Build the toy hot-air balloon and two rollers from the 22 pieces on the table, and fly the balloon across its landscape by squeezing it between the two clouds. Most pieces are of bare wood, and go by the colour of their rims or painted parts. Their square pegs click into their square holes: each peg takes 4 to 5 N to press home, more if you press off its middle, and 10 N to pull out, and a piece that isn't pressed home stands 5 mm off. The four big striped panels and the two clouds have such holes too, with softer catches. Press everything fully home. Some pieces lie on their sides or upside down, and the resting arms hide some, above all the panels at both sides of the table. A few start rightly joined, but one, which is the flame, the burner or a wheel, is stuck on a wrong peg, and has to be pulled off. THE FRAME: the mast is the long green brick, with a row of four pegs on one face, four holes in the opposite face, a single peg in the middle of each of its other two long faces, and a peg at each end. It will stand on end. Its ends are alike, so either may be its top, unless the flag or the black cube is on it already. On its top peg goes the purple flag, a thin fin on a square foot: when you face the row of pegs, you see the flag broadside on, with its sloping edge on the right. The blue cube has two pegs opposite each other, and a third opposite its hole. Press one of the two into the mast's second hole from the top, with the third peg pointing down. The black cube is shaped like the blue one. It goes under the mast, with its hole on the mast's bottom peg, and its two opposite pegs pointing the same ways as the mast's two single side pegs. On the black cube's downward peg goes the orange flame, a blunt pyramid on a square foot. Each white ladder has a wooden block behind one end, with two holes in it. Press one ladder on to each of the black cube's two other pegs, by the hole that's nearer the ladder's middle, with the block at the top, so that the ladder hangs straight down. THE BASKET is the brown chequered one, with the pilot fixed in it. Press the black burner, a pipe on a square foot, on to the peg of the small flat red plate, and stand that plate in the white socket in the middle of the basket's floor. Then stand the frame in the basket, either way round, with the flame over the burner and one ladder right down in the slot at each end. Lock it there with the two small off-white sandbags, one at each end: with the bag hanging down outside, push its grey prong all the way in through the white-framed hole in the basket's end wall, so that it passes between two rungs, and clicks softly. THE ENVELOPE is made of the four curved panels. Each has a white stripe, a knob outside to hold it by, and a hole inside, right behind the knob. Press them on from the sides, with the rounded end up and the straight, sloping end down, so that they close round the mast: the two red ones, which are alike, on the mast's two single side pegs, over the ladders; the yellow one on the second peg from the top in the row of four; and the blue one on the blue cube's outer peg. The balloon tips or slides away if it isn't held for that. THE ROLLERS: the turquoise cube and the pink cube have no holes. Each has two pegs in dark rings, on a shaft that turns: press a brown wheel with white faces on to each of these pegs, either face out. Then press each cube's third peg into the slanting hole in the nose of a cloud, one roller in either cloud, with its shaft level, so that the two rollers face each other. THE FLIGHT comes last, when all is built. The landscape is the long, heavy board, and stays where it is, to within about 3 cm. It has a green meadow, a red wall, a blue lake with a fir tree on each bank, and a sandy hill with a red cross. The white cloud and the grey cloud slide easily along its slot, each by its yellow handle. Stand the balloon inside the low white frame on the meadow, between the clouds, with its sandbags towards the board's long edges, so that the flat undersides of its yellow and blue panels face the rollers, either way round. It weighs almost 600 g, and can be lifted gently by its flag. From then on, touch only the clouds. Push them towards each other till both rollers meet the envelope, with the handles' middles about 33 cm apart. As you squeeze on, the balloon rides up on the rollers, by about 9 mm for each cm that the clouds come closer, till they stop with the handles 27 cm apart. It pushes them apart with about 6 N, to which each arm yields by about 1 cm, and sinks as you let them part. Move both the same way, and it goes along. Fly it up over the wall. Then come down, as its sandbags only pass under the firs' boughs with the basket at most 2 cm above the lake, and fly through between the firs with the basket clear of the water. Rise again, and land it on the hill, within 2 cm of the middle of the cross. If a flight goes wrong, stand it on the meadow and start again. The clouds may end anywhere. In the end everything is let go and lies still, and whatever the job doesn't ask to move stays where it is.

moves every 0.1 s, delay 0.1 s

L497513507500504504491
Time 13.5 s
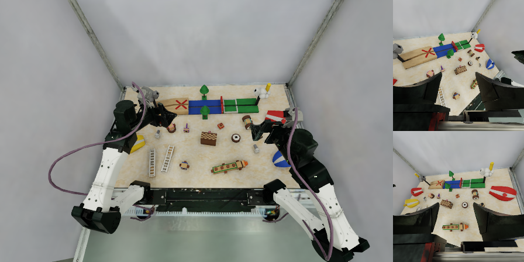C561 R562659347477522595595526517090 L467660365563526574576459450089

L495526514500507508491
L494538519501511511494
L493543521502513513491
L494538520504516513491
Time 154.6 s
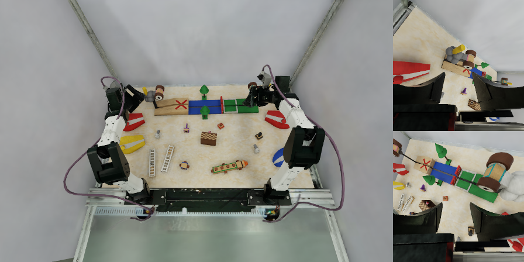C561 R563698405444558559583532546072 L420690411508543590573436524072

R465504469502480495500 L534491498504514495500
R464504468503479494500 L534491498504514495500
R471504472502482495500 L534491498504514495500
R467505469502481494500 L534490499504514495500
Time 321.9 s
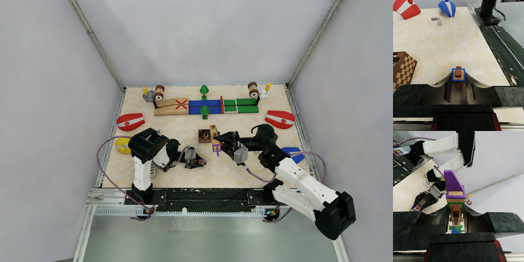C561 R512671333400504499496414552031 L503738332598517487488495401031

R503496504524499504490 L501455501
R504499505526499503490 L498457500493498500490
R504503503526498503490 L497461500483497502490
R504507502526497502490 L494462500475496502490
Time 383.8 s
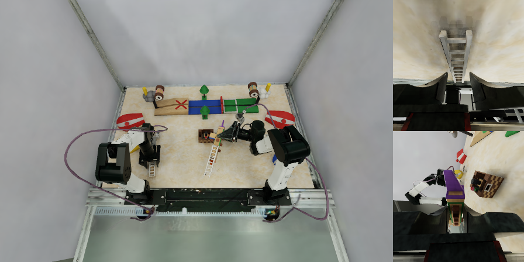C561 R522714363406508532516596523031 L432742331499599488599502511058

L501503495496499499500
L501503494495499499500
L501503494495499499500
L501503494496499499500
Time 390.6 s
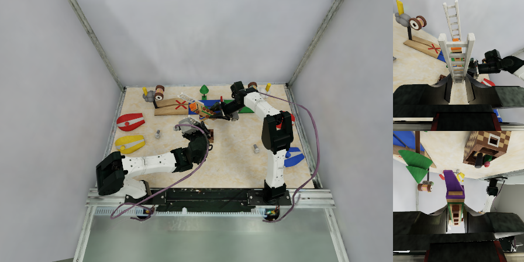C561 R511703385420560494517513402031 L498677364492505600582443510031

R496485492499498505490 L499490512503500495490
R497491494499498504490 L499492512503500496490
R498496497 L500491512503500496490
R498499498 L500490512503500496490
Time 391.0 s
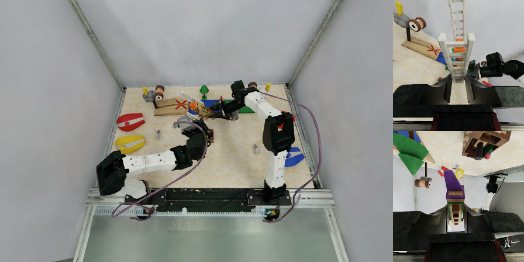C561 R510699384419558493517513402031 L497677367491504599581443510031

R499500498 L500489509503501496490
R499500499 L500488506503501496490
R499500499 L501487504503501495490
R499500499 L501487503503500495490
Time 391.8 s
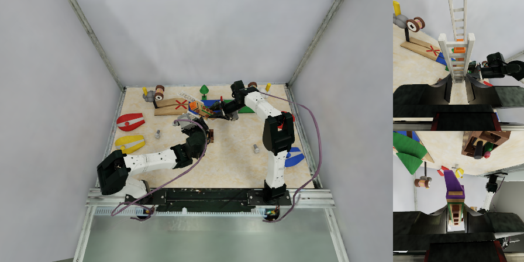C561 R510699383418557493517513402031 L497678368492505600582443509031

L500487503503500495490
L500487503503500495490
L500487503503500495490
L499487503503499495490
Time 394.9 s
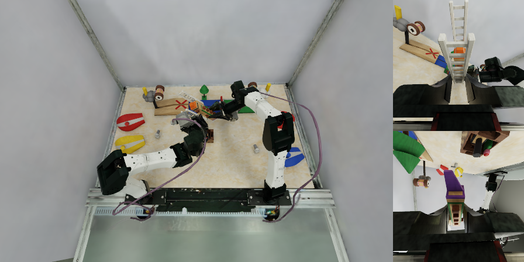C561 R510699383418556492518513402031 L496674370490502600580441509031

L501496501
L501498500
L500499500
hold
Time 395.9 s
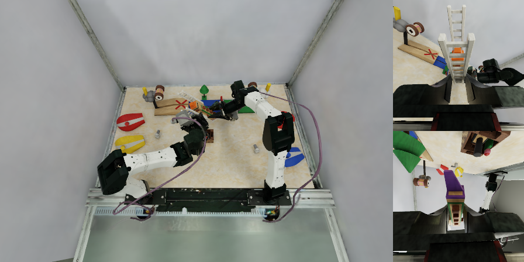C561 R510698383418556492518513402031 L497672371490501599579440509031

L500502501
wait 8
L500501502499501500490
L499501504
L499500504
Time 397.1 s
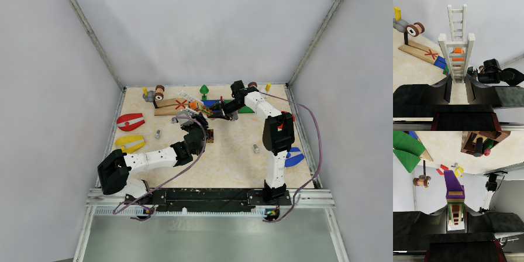C561 R510698383418556492518513402031 L496673372490501599580441509031

L500500502
hold
hold
hold
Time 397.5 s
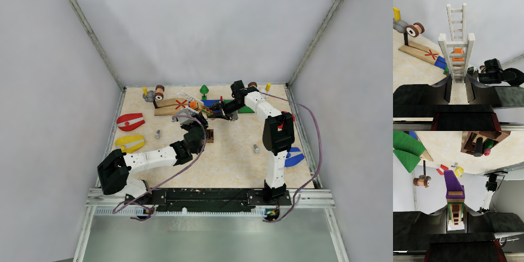C561 R510698383418556492518513402031 L496673372490502600580441509031

hold
L500499501
hold
hold
L499499502
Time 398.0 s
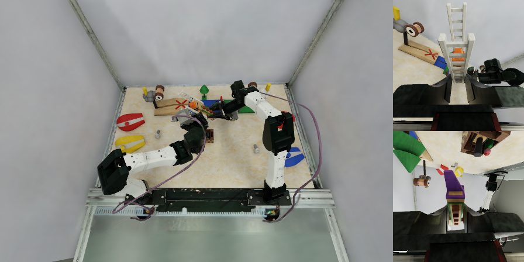C561 R510698383418556492518513402031 L497673373490502600580441509031

L499499502
hold
hold
hold
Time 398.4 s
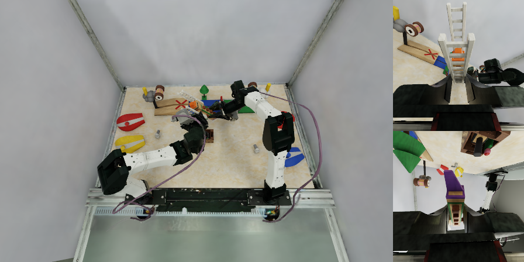C561 R510698383418556492517512402031 L497673373491502600580440509031

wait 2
L499499501
R500500499 L499499502
L499499503
L499499503
L499499503
L499499503
L499499503
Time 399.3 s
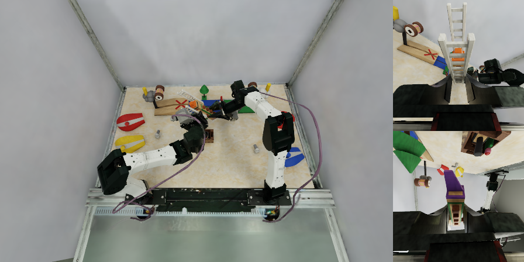C561 R510698383418556493517512402031 L497673373491502600580441509031

L499499502
L498499502
L498499502
L498499502
L498499502
L498499502
L498499502
L499499502
L499499501
L499499501
L498499501
L498499501
L498499501
L499499501
L499499501
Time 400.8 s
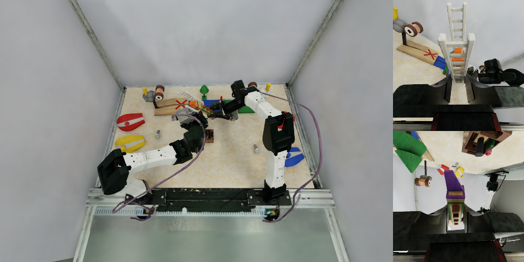C561 R510698384418556493517513402031 L497673373491502600580441508031

L499499501
hold
R500500499 L499499498
L499499495
R500499500 L500498493500500499490
R500499500500500500490 L500498492
L500498492
L499498493
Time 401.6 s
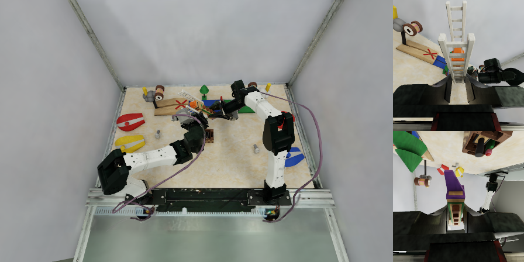C561 R510698384418556493518514403031 L497673373492503600580440508031

L498498494
L498497494
L498497494
L498497494
L498498494
L498497494
L498498494
L498497495
L498497495
L498497494
L498497495
L498497495
L498497495
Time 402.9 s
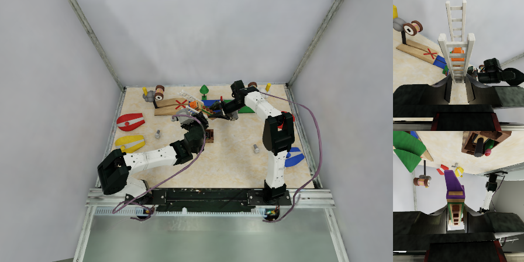C561 R510698383418556492518513402031 L497673373491503600580440508031

R501499502 L499497494
R501499502 L499498494
R501499502 L499498495
R501499502 L499498495
R501499502 L499498495
R501499502 L499498495
L499498495
L499497495
L499498495
L499499496
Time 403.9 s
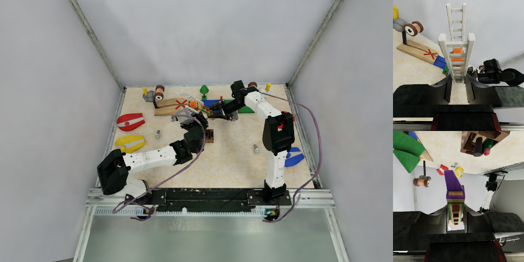C561 R510698383418556492518512402031 L496672373490502600579439509031

L500501497
L502502497
L502502497
L502502496
L502502497
L502502497
L501502497
L502502497
L502502497
L502503497
L502503497
L502503497
L502502497
L502503497
L501503497
L501503498
L501503498
L501503499
L501502499
L501502500
L502502500
L502502500
L503502499
L503502499
L503502499
L503502499
L503502499
L503502499
L502502499
L501502499
L501502500
L501502500
L502502499
L502502499
L502502499
L501502500
L501502500
L501502500
L502502499
L502502499
L502502499
L501502500
L501502500
L501502500
L501502500
L501502500
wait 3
L500502500
L499502500500499501490
L499501501
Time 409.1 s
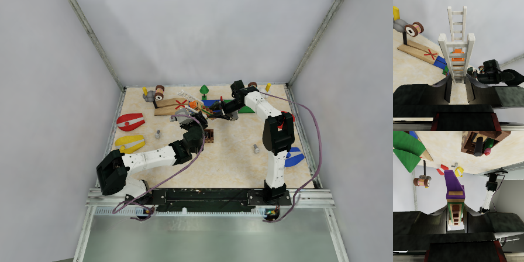C561 R510698383418556492518512402031 L496672373491502600579439509031

hold
L499501501
hold
hold
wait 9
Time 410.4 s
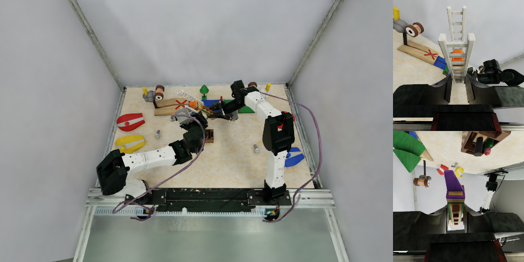C561 R510698383418556492518512402031 L496672373491502600579440509031

hold
hold
hold
hold
L499499501
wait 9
L500499502
L499499503
L499499503
L500499503
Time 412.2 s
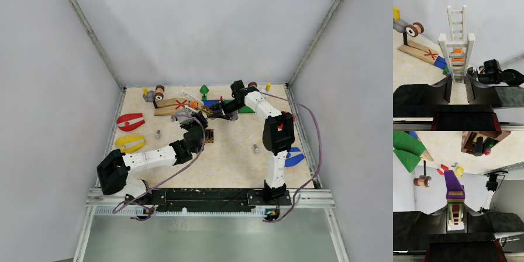C561 R510698383418556492517512402031 L496672373490502599579440509031

L500499504
L500499504
L500499504
L500499503
L500499503
L499499503
L500499502
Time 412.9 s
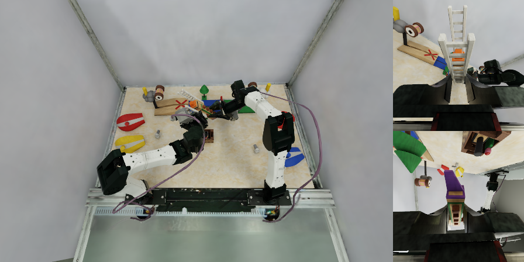C561 R510698383418556493517512402031 L496672373491502600580440509031

L499499502
L499499502
L500499502
L499499502
L499499502
L499499502
L499499502
L499499502
L499499502
L499499502
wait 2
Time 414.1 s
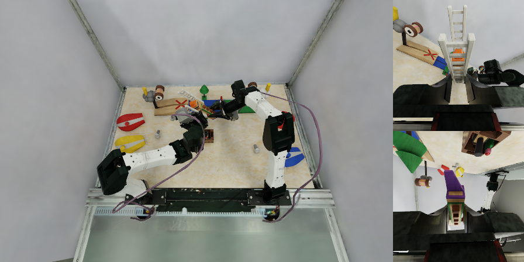C561 R510698384418556493516512402031 L497672374491502600580440508031

R499500498
R499500498
R499500498
R499500498
R499500498
R499500498
R499500499 L499499498
R500500499 L500499495499500499490
R500499500 L500499492
L500499492
L500499492
L499499493
L499498493
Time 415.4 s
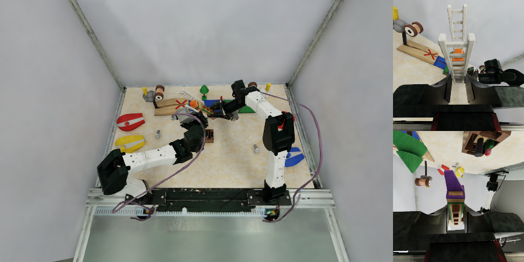C561 R510698384418556493517513402031 L497673373491503600580441509031

L499498494
L499498494
L499498495
L499498495
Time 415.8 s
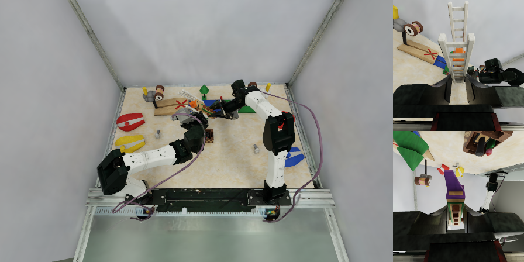C561 R510697384418556493518514403031 L497673373491503600580440509031

L499497495
L499498495
L499498495
L499498495
L499497495
L499498495
L498498495
L499498495
L499498495
L499498495
L499498495
L499498495
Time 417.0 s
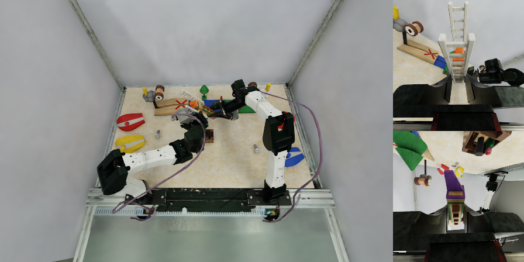C561 R510697383418556493518513402031 L497673373491503600580441509031

L499498496
R501502501 L500498497
R501502502 L501500498
R501501502 L503503498
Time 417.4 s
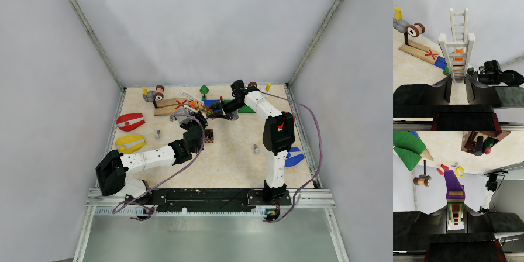C561 R510698383418556492518513402031 L495671372490503599579439510031

R501501502 L504503498
R501501502 L504503498
R501500502 L504503498
L504503498
R501500502 L504503498
R501500502 L503503499
R501500502 L502503500
L502503500
L502503499
L502503499
L502503500
L502503500
L502503500
L502503500
L502503500
L502503500
L502503499
L501503499
L501503500
L501503500
L501503500
L501503500
L501503500
L501503500
L501503500
L501503500
L500503500
L500503500
L500503500
L500502500
L500502500
hold
L500501501
L500501502
L500501503
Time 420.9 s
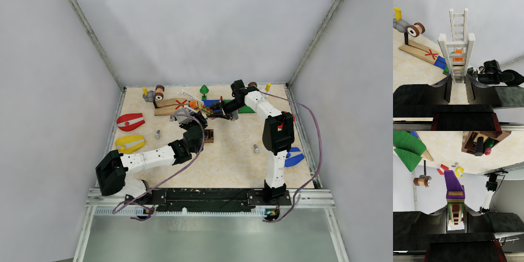C561 R510698383418556492518513402031 L496672372490503599579439510031

L500501502
L501501502
hold
hold
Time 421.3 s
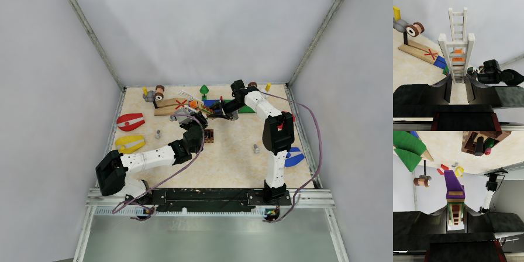C561 R510698383418556492518513402031 L496672372491503600579439509031

hold
hold
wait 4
L500499502
L500498502
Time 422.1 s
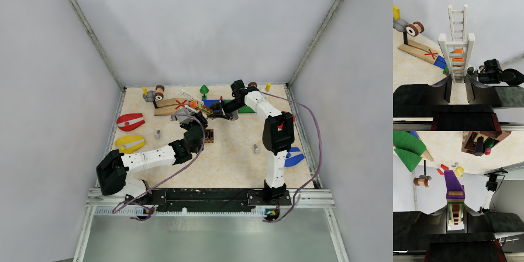C561 R510698383418556492518513402031 L496672373490503599579440510031

L500498502
L500497501
L500497500
L500497500
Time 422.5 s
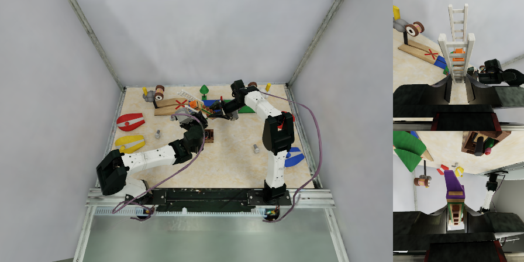C561 R510698383418556492518512402031 L496672373490503599579440510031

L500497500
L500497500
L500497500
L500497500
L500497500
L500497500
L500497500
L500497500
L500497500
L500497500
L500497500
L500497500
L500497500
L500498500
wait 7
L500499501
hold
L500499502
L500499502
L500499502
hold
hold
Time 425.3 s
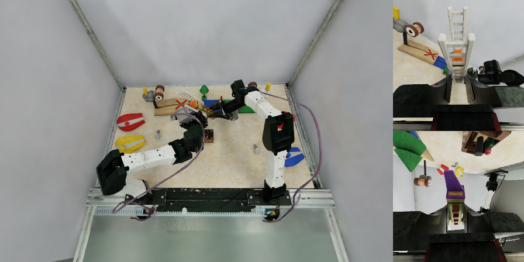C561 R510698383418556492518512402031 L496672373490503599579439510031

hold
L500500502
L500500502
L500501502
L500501502
L500501502
L500501502
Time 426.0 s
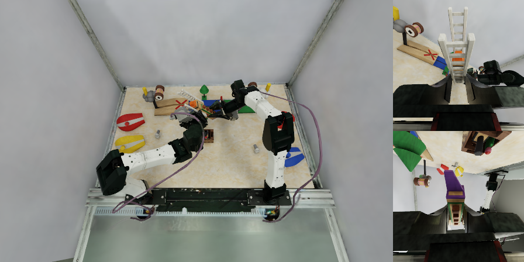C561 R510698383418556492518512402031 L496671374491503600579439509031

L500501502
hold
hold
hold
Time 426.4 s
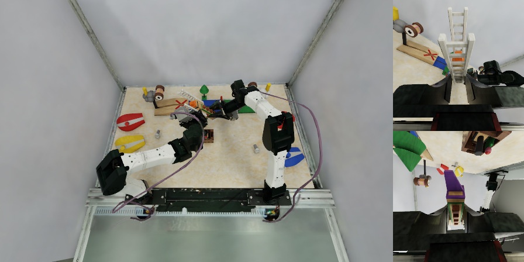C561 R510698383418556492518512402031 L496671374491503600579439509031

hold
R499499498501499500490 L498500504500499501490
R497498496501498501490 L497499506500498501490
R496498494502497501490 L494498510501497500490
R495498491503495501490 L491498512501496500490
R493497488504493501490 L488497514501495500490
R492497485505492502490 L486496515501494500490
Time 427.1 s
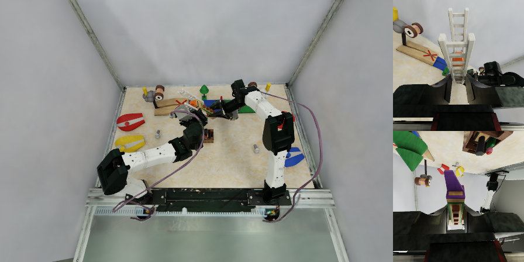C561 R510698384417556493517513402031 L496671376490503599579439509031

R491496482506490502490 L483495516501493500490
R489496478507488503490 L480494517501491499490
R490496477507488502490 L481495516501492499490
R490496477507488502490 L481496514501491499490
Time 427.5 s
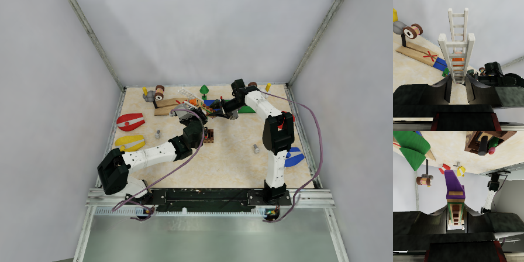C561 R510697385417556494516514402032 L496671377490503599579440510031

R493498480505490502490 L486497509501493499490
R495499483504492501490 L489498505501495499490
R496499485503493501490 L492499502501496499490
R497499487502494501490 L494500501501497499490
R497499487502494501490 L494500500501497499490
R498500489501495500490 L496501498501498499490
R499500491500496500490 L499501496501499500490
R500501492500497500490 L500502495
